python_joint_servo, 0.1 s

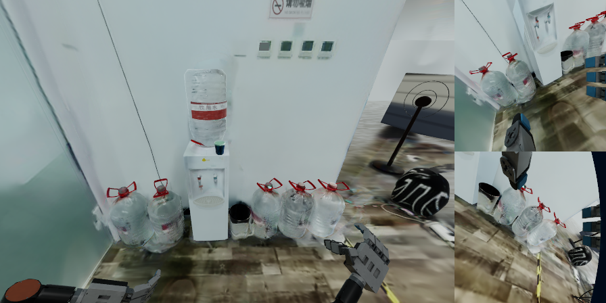R joints 114 -86 22 36 -64 -105 -14, 564 -507 640, 69 12 -71, -12 99 5, 140, tips -101 -34 149, -162 -198 129, -134 -218 125, -105 -236 123. L joints -79 -75 -124 86 -71 -107 -3, 457 443 533, 88 29 -38, 29 -95 -6, 144, tips -104 36 147, -157 205 127, -127 222 126, -95 235 127. Torso joints 350. Base. Head 0 26. Camera 117 -1 1313, 90 0 -44, 0 -100 0
right.servo_j([1.998, -1.503, 0.381, 0.629, -1.113, -1.835, -0.246])
right.gripper.move(0.140)
right.move_thumb(-0.101, -0.034, 0.149)
right.move_index(-0.162, -0.198, 0.129)
right.move_middle(-0.134, -0.218, 0.125)
right.move_ring(-0.105, -0.236, 0.123)
left.servo_j([-1.377, -1.305, -2.167, 1.496, -1.239, -1.864, -0.055])
left.gripper.move(0.144)
left.move_thumb(-0.104, 0.036, 0.147)
left.move_index(-0.157, 0.205, 0.127)
left.move_middle(-0.127, 0.222, 0.126)
left.move_ring(-0.095, 0.235, 0.127)
torso.move(0.350)
base.move(0.000, 0.000, 0.000)
head.move(0.000, 0.459)

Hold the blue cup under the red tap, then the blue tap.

right.move_thumb(-0.101, -0.034, 0.150)
right.move_middle(-0.135, -0.219, 0.125)
right.move_ring(-0.105, -0.237, 0.123)
base.move(0.010, 0.000, 0.001)
